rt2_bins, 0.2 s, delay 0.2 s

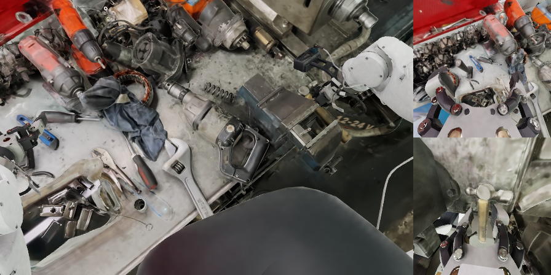R 439 -436 23, 18 25 -95, 32 -93 -19, 40. L 559 253 272, 82 -10 -57, -12 -99 0, 120. Camera 164 7 941, 31 -13 -94, -40 -92 0

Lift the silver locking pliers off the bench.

0 127 122 166 128 128 128 223 128 128 128 128 128 128 0
